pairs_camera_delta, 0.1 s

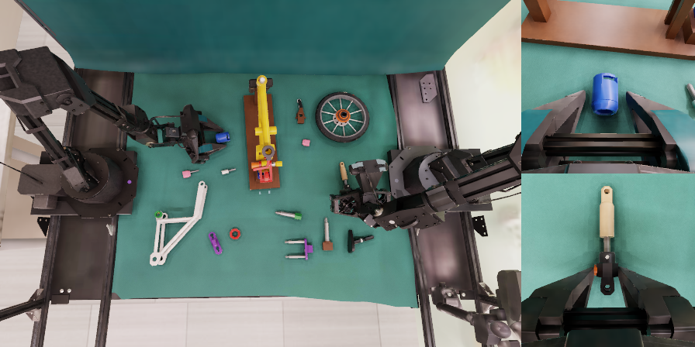R 258 60 785, -6 -18 98, 99 -11 4, 25. L -121 -110 822, 84 -5 54, 20 96 -22, 46. Camera 793, 2 -22 -97

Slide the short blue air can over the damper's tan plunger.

R: position x=+0 y=+0 z=+0 grip=-25 | L: position x=+2 y=-1 z=-1 rotation rx=+0.2 ry=+0.4 rz=+0.1 grip=+1
